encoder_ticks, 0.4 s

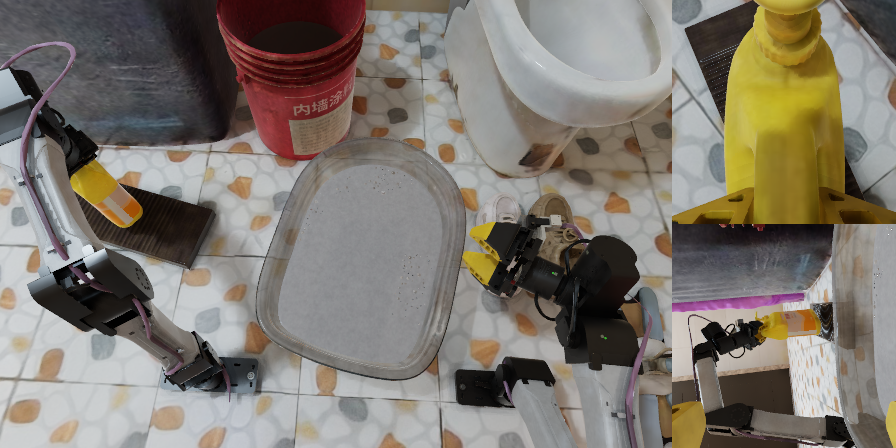R joints -2 38 41 -25 -60 72, 203 -175 308, 50 85 -18, -10 -15 -98, 79. L joints 33 105 117 -74 -9 -18, 345 563 280, 30 37 -88, 80 -60 2, 24. Camera -49 47 922, 42 1 -91, 5 -100 1
2020,2475,2520,1761,1361,2866,79,2421,3244,3375,1207,1950,1839,24

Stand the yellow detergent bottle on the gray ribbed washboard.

2020,2475,2520,1761,1361,2866,79,2430,3214,3311,1372,1918,1827,0
